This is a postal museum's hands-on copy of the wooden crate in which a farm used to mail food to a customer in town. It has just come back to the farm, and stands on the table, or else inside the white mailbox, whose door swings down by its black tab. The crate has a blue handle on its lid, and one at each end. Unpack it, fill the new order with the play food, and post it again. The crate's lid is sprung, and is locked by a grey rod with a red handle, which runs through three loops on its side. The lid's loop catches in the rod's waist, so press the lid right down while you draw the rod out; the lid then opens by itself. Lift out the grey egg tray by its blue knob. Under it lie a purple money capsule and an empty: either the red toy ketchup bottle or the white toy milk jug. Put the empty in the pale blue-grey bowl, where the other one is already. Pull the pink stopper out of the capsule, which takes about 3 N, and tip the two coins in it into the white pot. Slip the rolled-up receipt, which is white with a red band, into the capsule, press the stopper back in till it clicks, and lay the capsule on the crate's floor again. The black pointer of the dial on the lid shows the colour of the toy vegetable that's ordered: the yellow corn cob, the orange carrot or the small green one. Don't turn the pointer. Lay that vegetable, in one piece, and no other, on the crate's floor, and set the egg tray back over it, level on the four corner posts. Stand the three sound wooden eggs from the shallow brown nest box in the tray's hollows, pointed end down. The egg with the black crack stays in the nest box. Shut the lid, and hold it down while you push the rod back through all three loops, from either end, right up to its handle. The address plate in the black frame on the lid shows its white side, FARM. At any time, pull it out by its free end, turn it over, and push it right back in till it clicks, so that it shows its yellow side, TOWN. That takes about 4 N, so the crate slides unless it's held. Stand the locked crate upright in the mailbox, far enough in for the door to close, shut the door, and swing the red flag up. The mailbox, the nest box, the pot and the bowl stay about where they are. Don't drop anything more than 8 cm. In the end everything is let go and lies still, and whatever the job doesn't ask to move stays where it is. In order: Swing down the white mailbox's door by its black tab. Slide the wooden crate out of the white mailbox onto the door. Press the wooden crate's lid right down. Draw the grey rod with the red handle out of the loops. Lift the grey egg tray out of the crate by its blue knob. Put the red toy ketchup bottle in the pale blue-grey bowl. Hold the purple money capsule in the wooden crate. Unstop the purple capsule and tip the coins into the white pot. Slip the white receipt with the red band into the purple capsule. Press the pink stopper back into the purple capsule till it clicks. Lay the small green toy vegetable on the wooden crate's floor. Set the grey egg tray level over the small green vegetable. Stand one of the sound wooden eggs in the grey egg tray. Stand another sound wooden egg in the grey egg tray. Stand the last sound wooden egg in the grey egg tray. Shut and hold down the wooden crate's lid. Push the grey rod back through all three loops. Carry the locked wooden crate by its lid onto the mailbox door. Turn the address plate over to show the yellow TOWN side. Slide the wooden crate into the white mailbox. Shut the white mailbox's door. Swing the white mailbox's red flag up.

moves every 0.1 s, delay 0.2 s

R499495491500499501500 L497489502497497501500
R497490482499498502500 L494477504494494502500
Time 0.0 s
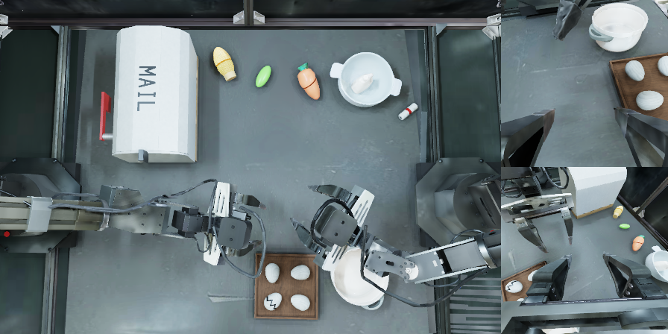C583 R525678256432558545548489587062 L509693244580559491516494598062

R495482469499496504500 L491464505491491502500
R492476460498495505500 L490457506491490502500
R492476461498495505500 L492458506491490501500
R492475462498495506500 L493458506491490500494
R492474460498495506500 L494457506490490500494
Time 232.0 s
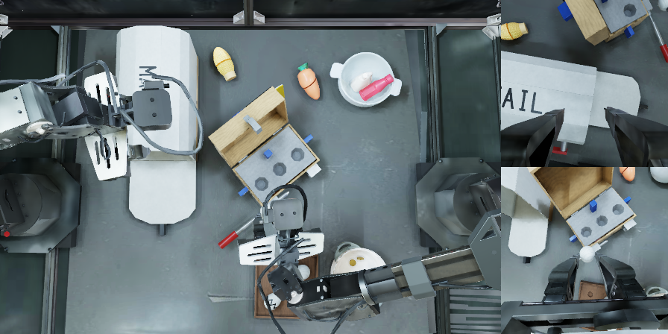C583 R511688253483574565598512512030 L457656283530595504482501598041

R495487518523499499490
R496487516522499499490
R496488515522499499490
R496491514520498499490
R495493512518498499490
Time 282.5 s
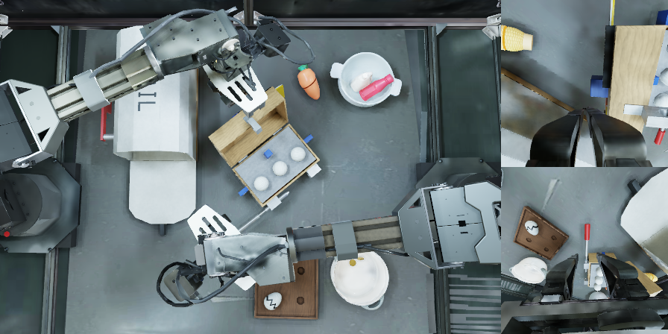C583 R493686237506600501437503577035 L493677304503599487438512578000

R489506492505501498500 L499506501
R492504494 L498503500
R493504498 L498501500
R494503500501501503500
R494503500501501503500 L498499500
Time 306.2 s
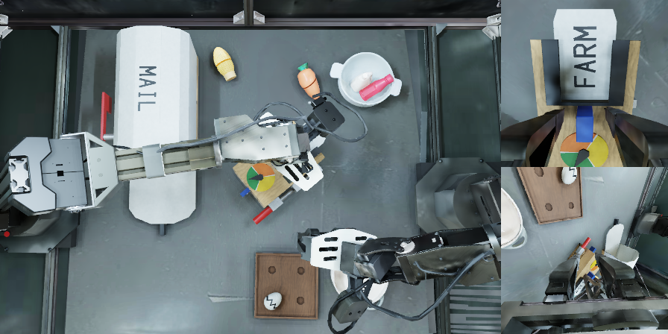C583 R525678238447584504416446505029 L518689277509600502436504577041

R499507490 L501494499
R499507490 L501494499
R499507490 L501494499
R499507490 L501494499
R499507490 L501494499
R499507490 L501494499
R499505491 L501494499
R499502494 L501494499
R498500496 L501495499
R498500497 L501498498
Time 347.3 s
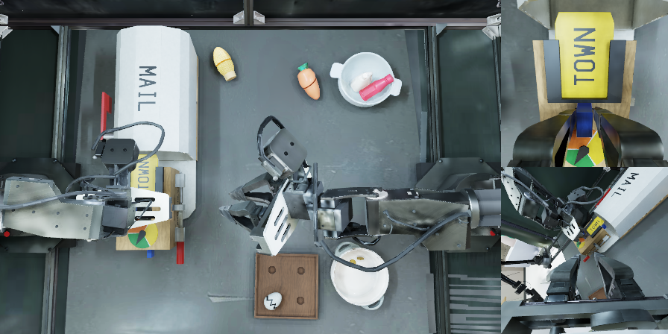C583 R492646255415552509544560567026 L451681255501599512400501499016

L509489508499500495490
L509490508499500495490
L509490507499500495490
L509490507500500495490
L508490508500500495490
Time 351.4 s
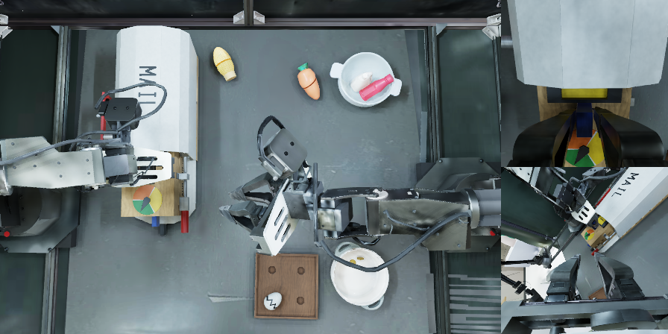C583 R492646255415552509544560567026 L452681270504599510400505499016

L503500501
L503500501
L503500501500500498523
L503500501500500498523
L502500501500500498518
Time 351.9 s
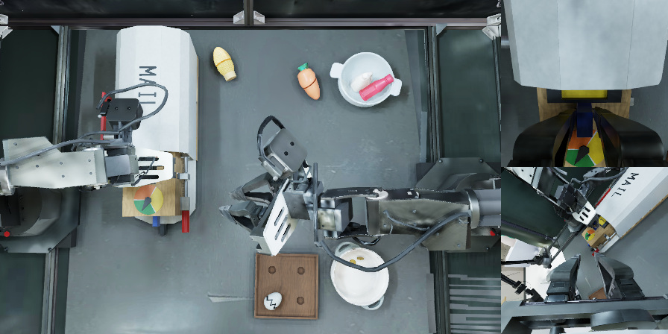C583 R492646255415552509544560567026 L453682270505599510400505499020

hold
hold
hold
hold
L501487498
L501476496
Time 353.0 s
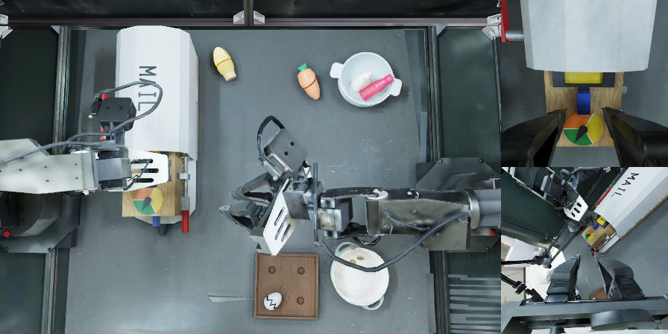C583 R492646255415552509544560567026 L452673268505599511400505497037

L503488465521501501500
L504492466523501501500
L504495467523501502500
L503501470523501502500
L502505472523500502500
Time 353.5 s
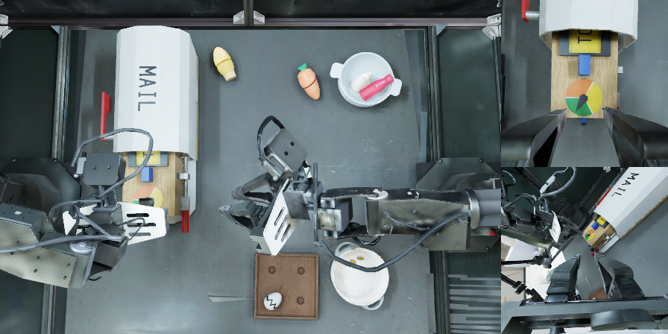C583 R492646255415552509544560567026 L452668252502591541400503497037

L502514474523500501500
L503520476523500501500
L503528481521501501500
L502532484520501502500
L502524489514500501500
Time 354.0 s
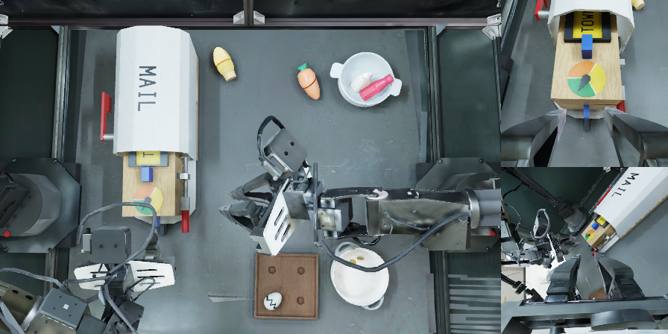C583 R492646255415552509544560567026 L452675242498574567400500496037

L501522491512500500500
L502524491512500500500
L502527493513501500500
L502525496511501500500
L501515498507501500500
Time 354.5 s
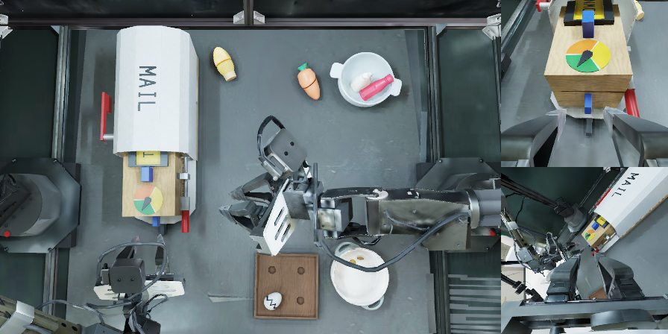C583 R492646255415552509544560567026 L452690238495556583400498495037

L501510503503500499500
L502508507
L501508510
L500506512
L499505511
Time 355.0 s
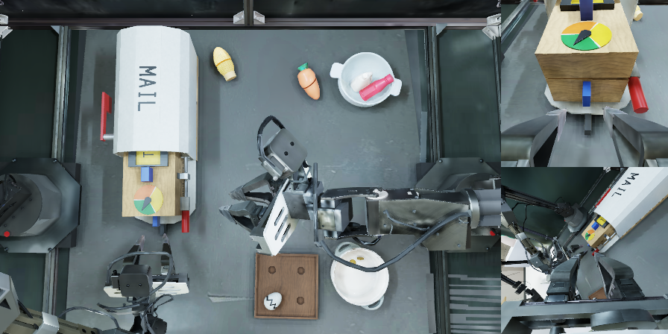C583 R492646255415552509544560567026 L453696239496552586400499496037

L499504510
L499503510
L499501507
L499501507
L499502508
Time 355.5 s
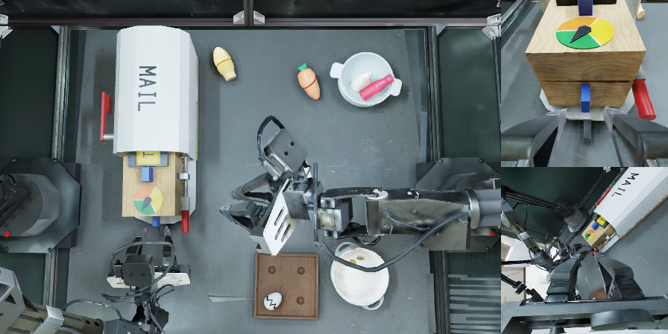C583 R492646255415552509544560567026 L453699243496552586400499496037

L499501507
L499500506
L499498503
L499498503
L499498503
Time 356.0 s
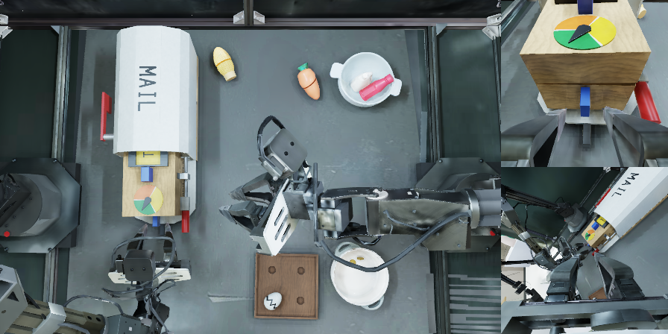C583 R492646255415552509544560567026 L453700244496552586400499496037

L499498503
L499498503
L499498503
L499498502
L499498501
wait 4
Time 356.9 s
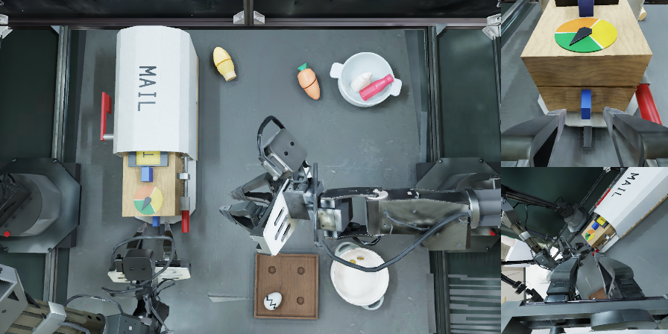C583 R492646255415552509544560567026 L453699245496551586400499496037

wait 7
L500500500501500500462
L500500500500501500462
L500501500500501500477
L500501500500500501490
L500501500500500501490
L500501500500500501490
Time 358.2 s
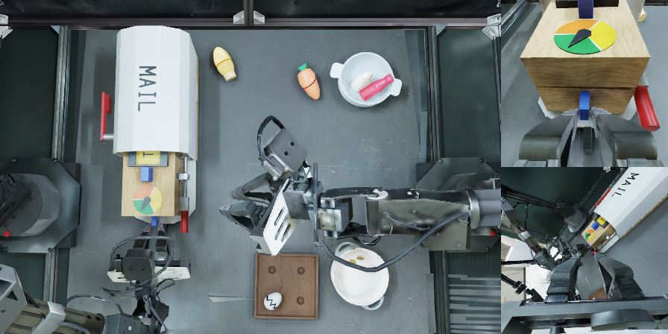C583 R492646255415552509544560567026 L453699245496551586400500496010

L500501503
L500500506
L500500507
L500499509
L500499511
L501499510
L501499510
L501499511
L501499510
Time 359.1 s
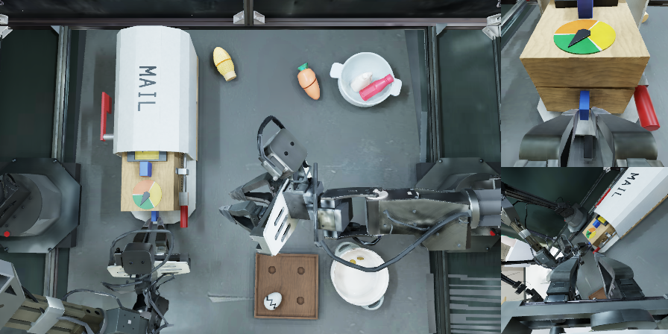C583 R492646255415552509544560567026 L453699248496551586400499495010

L501499511
L501499511
L501499510
L500499510
L501499510
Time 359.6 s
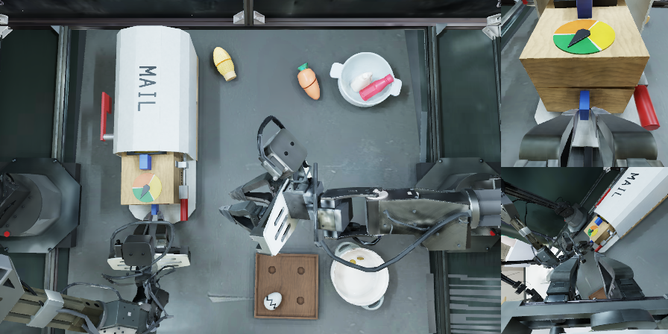C583 R492646255415552509544560567026 L453699251495551586400499495010

L501499509
L501499510
L501499510
L501499510
L501499511
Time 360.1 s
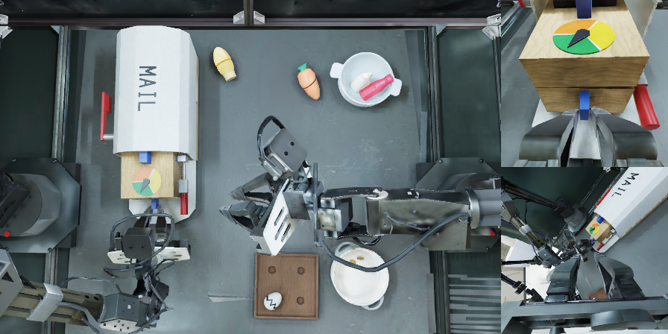C583 R492646255415552509544560567026 L452699254495551586400499495010

L501499510
L501499510
L501499510
L501499511
L501499509
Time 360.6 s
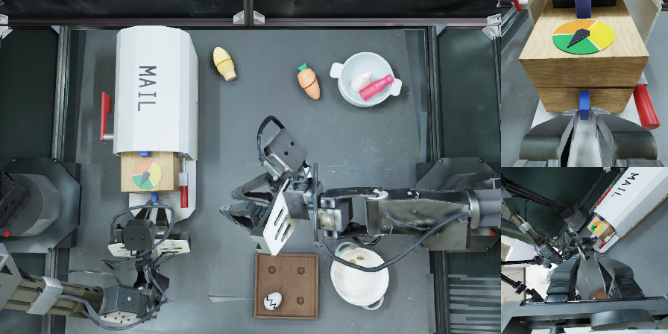C583 R492646255415552509544560567026 L452699258495551586400500495010

L501499510
L501499510
L500499510
L500499510
L500499510
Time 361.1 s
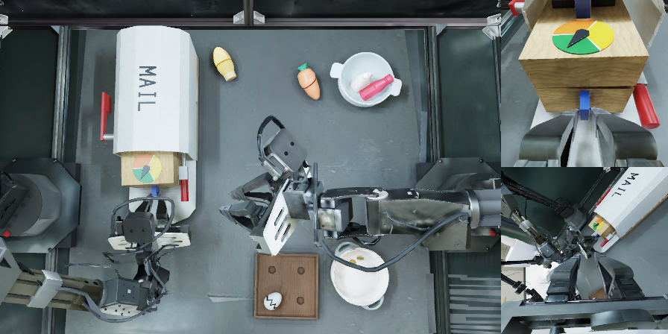C583 R492646255415552509544560567026 L452699261495551586400500495010

L501499510
L501499510
L501499510
L501499510
L501499510
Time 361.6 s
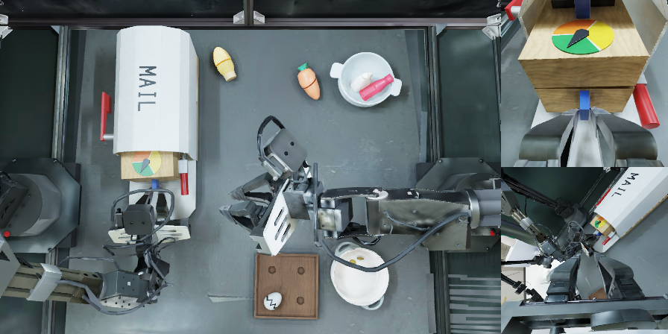C583 R492646255415552509544560567026 L452699264495551586400500495010

L500499510
L500499510
L501499510
L501499510
L501500509
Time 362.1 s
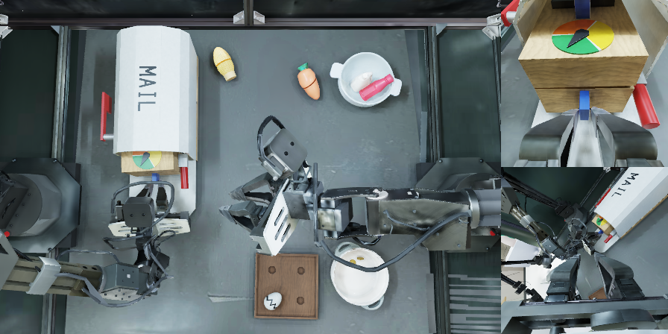C583 R492646255415552509544560567026 L452699267495551586400500495010

L500500510
L500500510
L500499510
L501499510
L501500510
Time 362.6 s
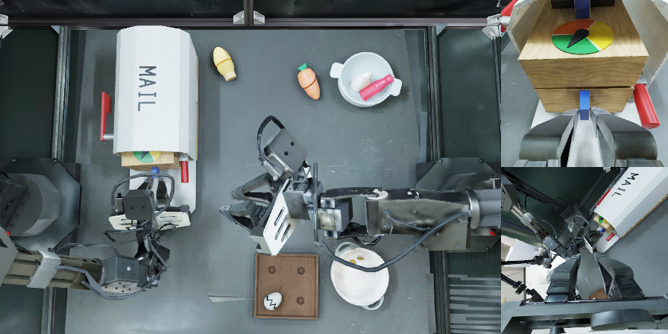C583 R492646255415552509544560567026 L452699270496551586400500495010

L501499510
L501500510
L501500510
L501500509
L500499509
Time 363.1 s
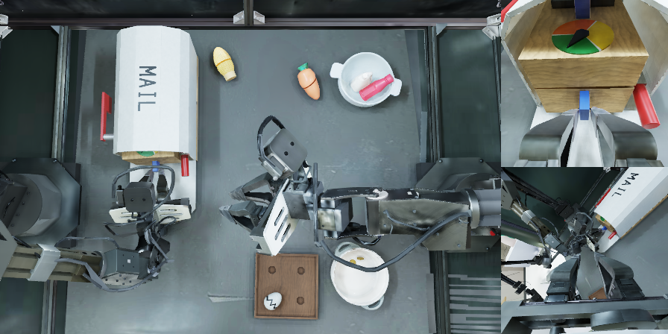C583 R492646255415552509544560567026 L452699274495551586400500495010

L501499510
L501500510
L500499510
L501499510
L501499509
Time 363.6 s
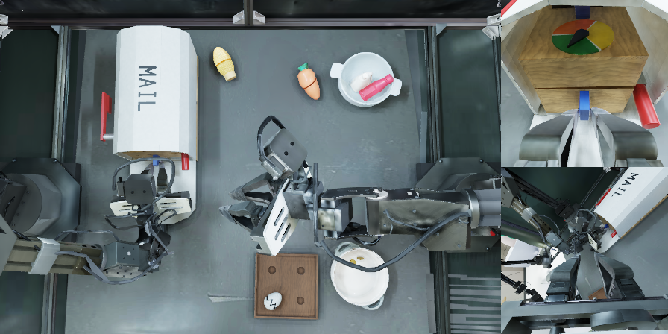C583 R492646255415552509544560567026 L452699277495551586400500495010

L501500510
L500500510
L501500509
L501500510
L500500510
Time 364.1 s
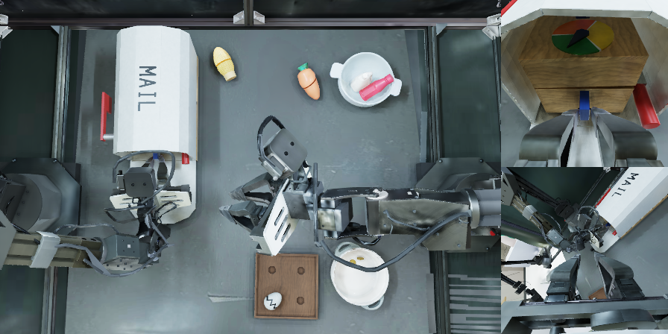C583 R492646255415552509544560567026 L452699281495551586400500495010

L501499509
L500499510
L501500510
L501500510
L500500510
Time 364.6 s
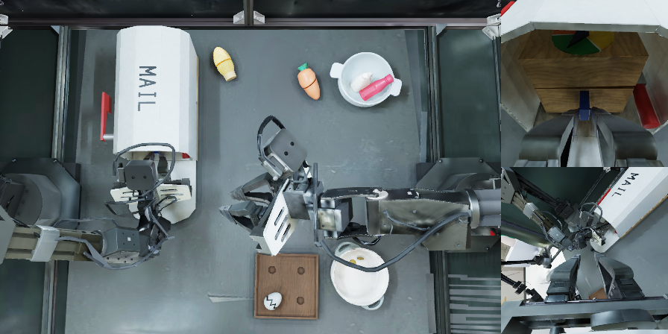C583 R492646255415552509544560567026 L453699284495551586400500495010

L500500510
L501500509
L501500509
L501499509
L500500507
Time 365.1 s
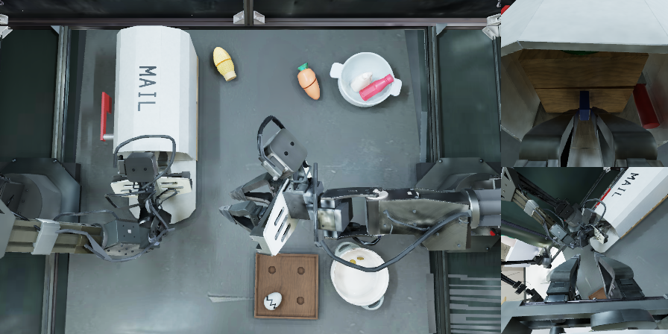C583 R492646255415552509544560567026 L453699287495551586400500494010

L500500505
L500499503
L500500502
L501500502
L501500502
L501500502
L501500502
L501500502
L501500502
L500500502
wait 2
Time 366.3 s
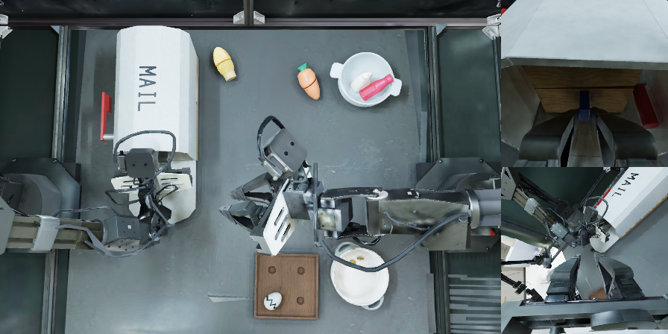C583 R492646255415552509544560567026 L453699289495551586400500495010

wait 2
L500501500
L500502500
L500502500500501500527
L500501500500500500527
L500502499500500500520
L500502498
L499502498
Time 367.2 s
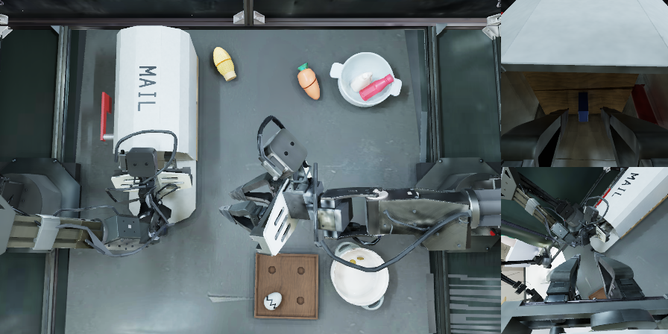C583 R492646255415552509544560567026 L453699289496550587400499496034

L499502498
L499502498
L500500486
L500498474
L502496462497500499500
L505496454494501499500
L506496453493500498500
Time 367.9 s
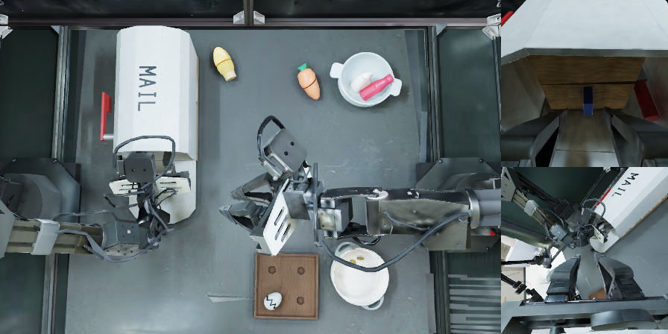C583 R492646255415552509544560567026 L452698285495550587400498495035

L505496467495500498500
L504498466492500498500
L504499461489500499500
L505499454487501498500
L505499465491501498500
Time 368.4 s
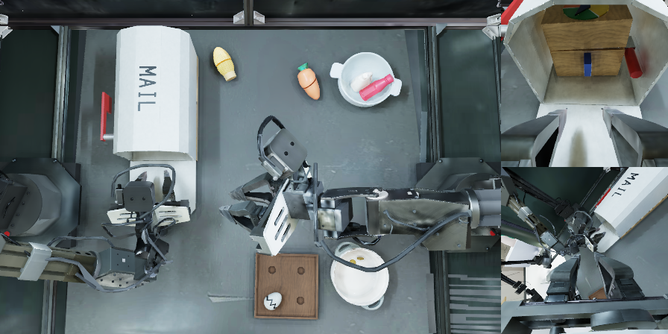C583 R492646255415552509544560567026 L452697270495557582400498495035

L504498464491501498500
L504498460489500499500
L504498460489501498500
L504498460489500498500
L504498460489501498500
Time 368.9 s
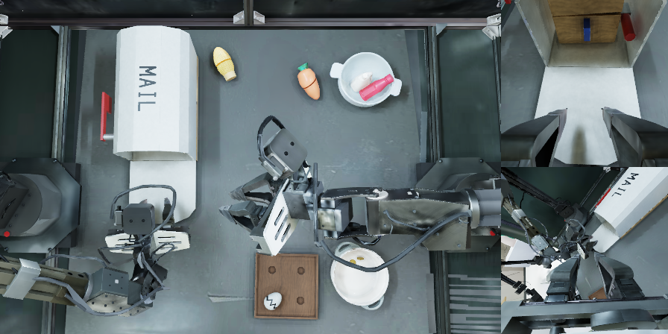C583 R492646255415552509544560567026 L453697254496568573400498496035

L504500462490501498500
L504501465491501498500
L504509470492500499500
L504516475494500499500
L504522482496500499500
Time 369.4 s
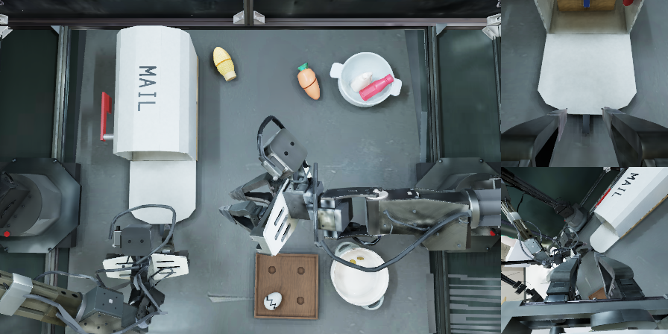C583 R492646255415552509544560567026 L454698242496576565400498497035

L503522487497500498500
L503516491497500498500
L501514494
L500514497
L500513498
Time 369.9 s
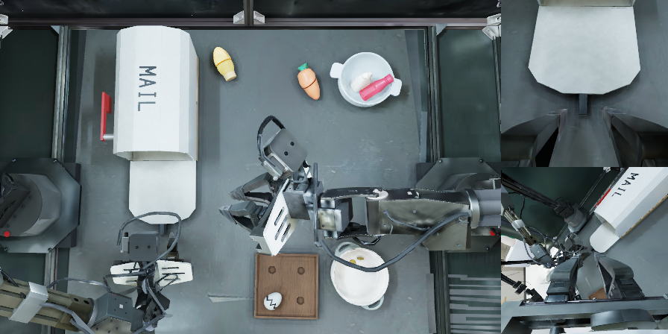C583 R492646255415552509544560567026 L455706238497578562400499497035

L500508498
L500507500
L499507502
L499507503
L500506504
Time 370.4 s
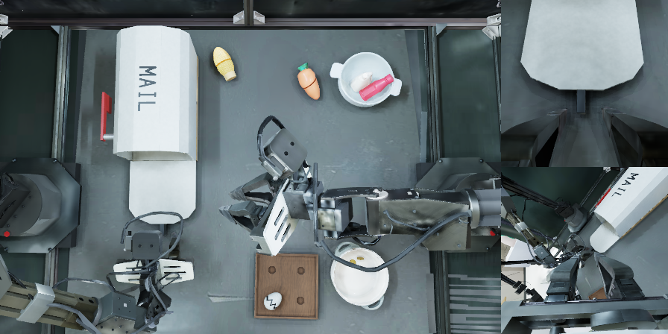C583 R492646255415552509544560567026 L455709238498579562400499498035

L500506505
L500504502
L499503500
L499502499
L500502499
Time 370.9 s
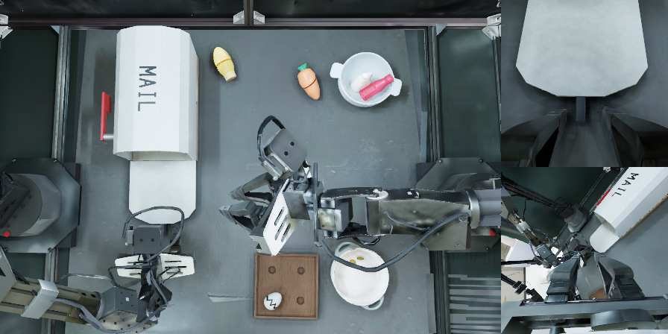C583 R492646255415552509544560567026 L455711241498579562400499498035

hold
L499502498
L499501498
L499501498
L499502498
L499501498
L499501498
L499501498
L499502498
L499501498
L499501498
L499501498
L499501498
L499501498
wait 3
